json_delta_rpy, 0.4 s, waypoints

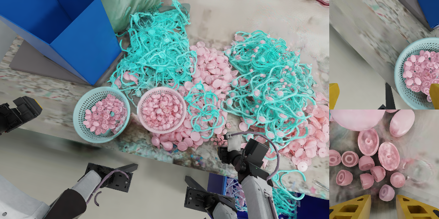R 237 -262 16, 37 12 -92, 29 -96 -1, 25. L 160 450 310, 33 32 -89, 72 -69 1, 94. Camera 151 3 752, 27 6 -96, 22 -98 0

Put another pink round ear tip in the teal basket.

{"right": {"position": {"x": 6.6, "y": -2.1, "z": -4.8}, "rotation": {"roll": -0.1, "pitch": -0.2, "yaw": 0.4}}, "left": {"rotation": {"roll": 0.1, "pitch": -0.1, "yaw": -0.1}}}
